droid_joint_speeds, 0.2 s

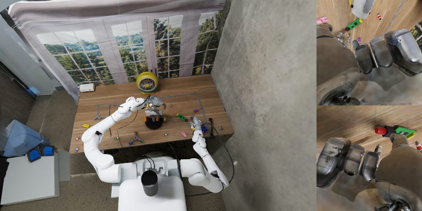R joints -79 -41 -1 -115 -11 -31 -6, 523 -356 39, 46 38 -80, -67 74 -3, 27, tips -37 -147 238, -35 -182 238, -11 -149 138, 8 -150 135, 27 -154 126. L joints 0 42 57 -116 17 6 -47, 490 -93 283, -11 -17 -98, 81 -59 1, 52, tips -58 137 235, -58 200 235, -27 152 133, -6 155 129, 17 164 122. Camera -182 -35 1406, 55 -3 -84, -7 -100 -1

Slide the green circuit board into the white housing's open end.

[0.14, 0.07, -0.19, 0.22, -0.06, 0.10, -0.09, 0.68, 0.000, 0.000, 0.000, 0.000, 0.000, 0.000, 0.000, 0.000, 0.000, 0.000, 0.000, 0.000, 0.000, 0.000, 0.000, 0.00, 0.00, 0.00, 0.00, 0.00, 0.00, 0.00, 0.43, 0.000, 0.000, 0.000, 0.000, 0.000, 0.000, 0.000, 0.000, 0.000, 0.000, 0.000, 0.000, 0.000, 0.000, 0.000]
